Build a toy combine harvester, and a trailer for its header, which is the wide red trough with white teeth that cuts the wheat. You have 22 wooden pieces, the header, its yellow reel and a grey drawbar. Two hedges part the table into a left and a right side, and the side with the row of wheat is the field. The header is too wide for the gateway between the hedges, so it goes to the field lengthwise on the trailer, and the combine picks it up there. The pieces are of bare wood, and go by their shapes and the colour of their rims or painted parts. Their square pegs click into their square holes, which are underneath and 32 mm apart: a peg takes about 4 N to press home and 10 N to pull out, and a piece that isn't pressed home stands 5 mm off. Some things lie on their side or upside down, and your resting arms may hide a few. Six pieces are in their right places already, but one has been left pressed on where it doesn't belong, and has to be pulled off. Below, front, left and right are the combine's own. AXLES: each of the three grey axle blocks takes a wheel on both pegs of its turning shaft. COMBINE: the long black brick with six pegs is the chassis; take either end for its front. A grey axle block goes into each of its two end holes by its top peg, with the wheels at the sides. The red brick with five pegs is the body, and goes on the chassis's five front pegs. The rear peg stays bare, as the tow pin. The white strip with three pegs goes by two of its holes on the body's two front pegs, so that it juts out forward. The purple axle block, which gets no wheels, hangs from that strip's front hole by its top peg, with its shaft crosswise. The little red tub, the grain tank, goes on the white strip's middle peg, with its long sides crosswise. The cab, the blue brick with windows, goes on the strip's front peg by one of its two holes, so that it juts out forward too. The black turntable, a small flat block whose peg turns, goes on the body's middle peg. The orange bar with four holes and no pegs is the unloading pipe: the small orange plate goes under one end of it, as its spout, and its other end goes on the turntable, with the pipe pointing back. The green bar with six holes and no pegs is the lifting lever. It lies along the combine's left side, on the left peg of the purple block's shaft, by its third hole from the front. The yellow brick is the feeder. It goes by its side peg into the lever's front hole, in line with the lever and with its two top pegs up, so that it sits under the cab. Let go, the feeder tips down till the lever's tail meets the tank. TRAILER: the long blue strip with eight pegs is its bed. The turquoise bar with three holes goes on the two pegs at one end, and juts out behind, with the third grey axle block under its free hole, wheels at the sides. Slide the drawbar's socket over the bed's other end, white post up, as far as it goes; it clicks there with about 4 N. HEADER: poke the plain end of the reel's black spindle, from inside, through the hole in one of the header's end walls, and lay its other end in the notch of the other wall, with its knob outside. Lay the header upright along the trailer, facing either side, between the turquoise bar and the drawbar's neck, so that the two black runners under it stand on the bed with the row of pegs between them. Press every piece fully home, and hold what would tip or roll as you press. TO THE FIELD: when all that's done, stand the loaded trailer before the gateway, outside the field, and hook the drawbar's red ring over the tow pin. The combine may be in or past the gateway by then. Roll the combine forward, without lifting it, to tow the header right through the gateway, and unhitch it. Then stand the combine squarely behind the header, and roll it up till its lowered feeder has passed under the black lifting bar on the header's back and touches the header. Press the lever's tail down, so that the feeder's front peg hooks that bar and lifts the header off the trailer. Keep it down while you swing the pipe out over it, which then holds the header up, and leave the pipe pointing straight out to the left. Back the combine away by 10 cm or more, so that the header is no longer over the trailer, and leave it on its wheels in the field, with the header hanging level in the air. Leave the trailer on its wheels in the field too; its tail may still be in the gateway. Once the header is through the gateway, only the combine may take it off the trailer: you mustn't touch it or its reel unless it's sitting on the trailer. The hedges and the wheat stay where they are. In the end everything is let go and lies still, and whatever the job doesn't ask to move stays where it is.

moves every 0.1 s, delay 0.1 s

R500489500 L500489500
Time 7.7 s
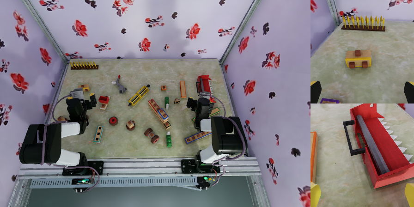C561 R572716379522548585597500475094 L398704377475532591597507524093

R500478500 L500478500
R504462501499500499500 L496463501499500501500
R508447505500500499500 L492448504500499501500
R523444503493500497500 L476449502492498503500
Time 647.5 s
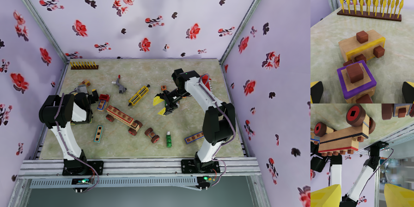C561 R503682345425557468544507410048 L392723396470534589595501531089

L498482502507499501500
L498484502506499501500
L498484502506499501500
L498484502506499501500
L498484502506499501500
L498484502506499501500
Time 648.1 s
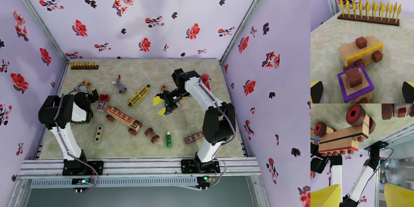C561 R503682345425557468544507410048 L392721396470533590595501531089

L498486502506499501500
L498490502504499501500
L498495501
L498498500
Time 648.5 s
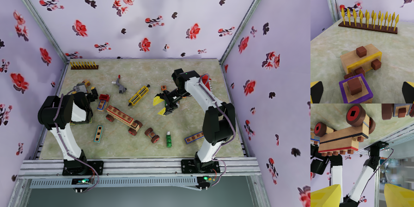C561 R503682345425557468544507410048 L392718397470528591595500532089

L498498500
L498498500
L498498500
hold
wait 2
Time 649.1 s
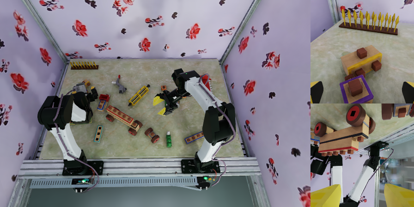C561 R503682345425557468543507410048 L392717397469528591595500532089

hold
L502490496498498498500
L504479492496497496500
L504480491490494492469
L506494492484491488469
L505517493476489486484
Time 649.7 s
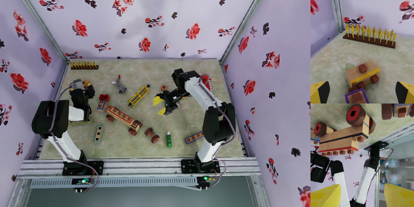C561 R503682345425557468543507410048 L392706396467527590593497535067

L503529495473487485500
L501533492471485486500
L500531488472483487500
L500527484473482489500
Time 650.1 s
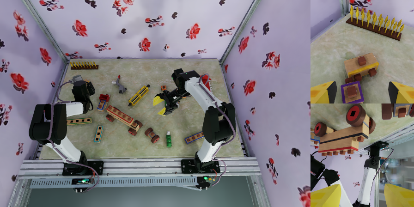C561 R503682345425557468543507410048 L393708397462547580588492546058

L500527481473482491500
L499526481477486494500
L498528480478487496500
L498532479477486497500
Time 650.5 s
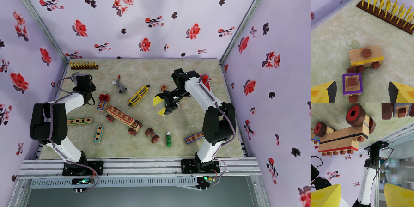C561 R503682345425557468543507410048 L394708396457561566580492559058

L499528486482489498500
L499521492488493499500
L499519492490496500500
L499517494492497500500
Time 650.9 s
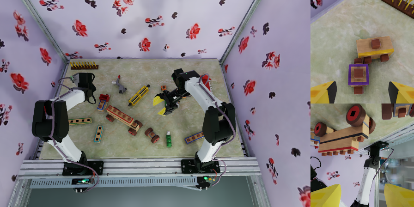C561 R503682345425557468543507410048 L394711394454568557575496566058

L499516495492497500500
L499515496493498501500
L499515496492498501500
L500515496493498501500
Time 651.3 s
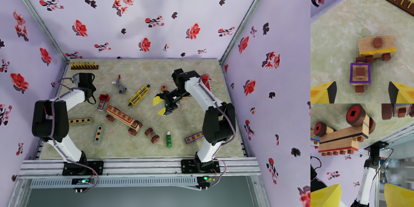C561 R503682345425557468543507410048 L394711393453569556574496567058

L500515497493498501500
L500515497493499500500
L500515497493499500500
L500515497493499500500
L500515497493499500500
L501515497493499500500
L501515497493499500500
L500514497493499500500
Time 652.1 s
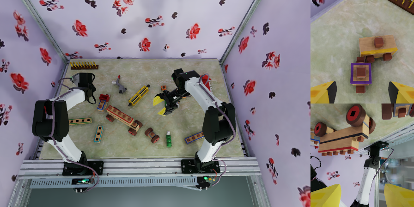C561 R503682345425557468543507410048 L393712393453569555574497567058

L500511497494499500500
L500510498495499500500
L501510497495499500500
L501510497495499500500
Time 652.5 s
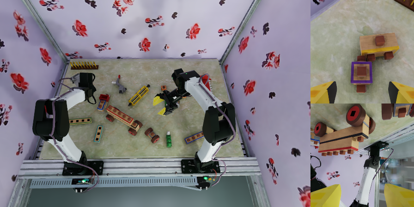C561 R503682345425557468543507410048 L393712393453570554574498568058

L500510497495499501500
L500510497495499501500
L500510498495499501500
L501510498495499501500
L501510498495499500500
L501510498495499500500
L500509498495499500500
L501510498495500501500
L501510498495500501500
L498517501495499501500
L496524504496499501500
L493528507496500501500
L492524509
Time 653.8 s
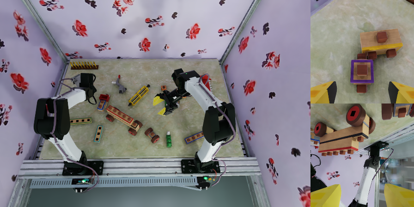C561 R503682345425557468543507410048 L393716393453571552574499568058

L492519510
L492514508
L492513508
L493512508
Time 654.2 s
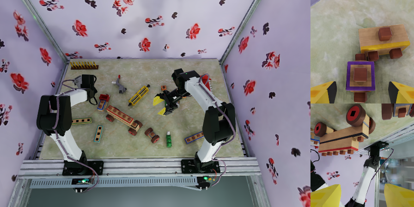C561 R503682345425557468543507410048 L392720395452571552573500568058

L493513509
L493513508
L493513508
L493512508
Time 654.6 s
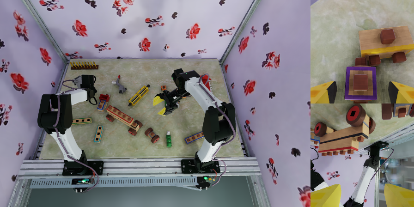C561 R503682345425557468543507410048 L391722396452571552573500568058

L494511508
L496509506
L497508505
L498508504
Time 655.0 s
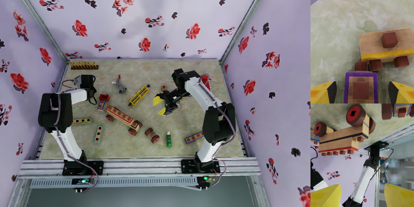C561 R503682345425557468543507410048 L390723397451570552573500568058

L498508504
L498508504
L498509503
L498509503
L498508502
L498506502
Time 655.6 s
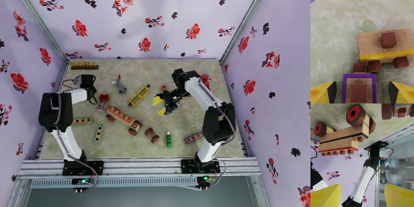C561 R503682345425557468543507410048 L390723398452571552573500568058

L498506502
L498506501
L498506501
L498506501
L498506501
L498506501
L498506501
L498506500
L499504500
L500502500
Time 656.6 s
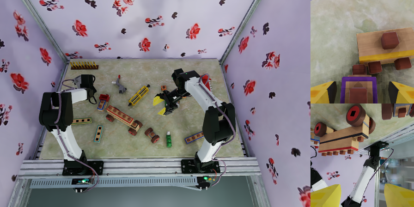C561 R503682345425557468543507410048 L389724398452571551574501568058

hold
hold
L500501499499500500460
L500501499500500500460
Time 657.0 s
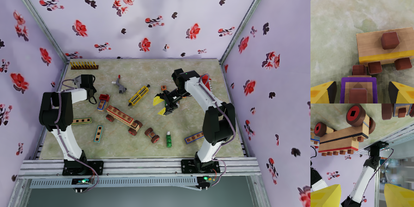C561 R503682345425557468543507410048 L389724398452571551574501567049

L500501499500500500462
L500501499499500500471
L500501499499500500470
L500501499500500500471
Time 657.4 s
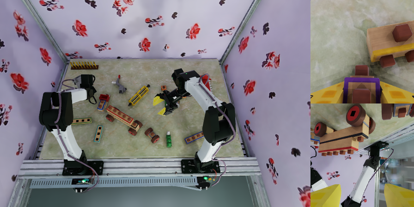C561 R503682345425557468543507410048 L389724398452571552574500567031

hold
hold
L500501498
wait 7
L500501498
L500502498
L500502498
L500495498
L500489498
L494478495498501499490
L489468493498504499490
L476466488498509498490
L468467486499513498490
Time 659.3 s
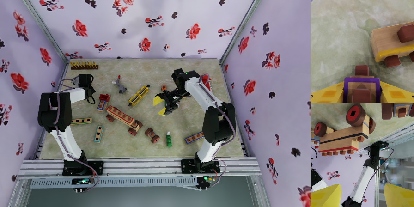C561 R503682345425557468543507410048 L386721397455573551575501566031

L471476485499515498490
L477489482499517499490
L486495485500519500490
L490493489503519500490
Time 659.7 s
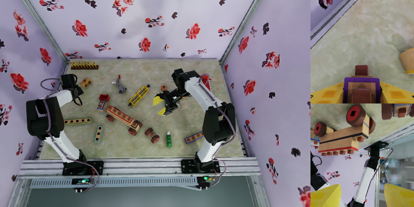C561 R503682345425557468543507410048 L374718391460575553581501559031

L491486496505516501490
L494484501507514502490
L497485503508512502490
L499488502507510502490
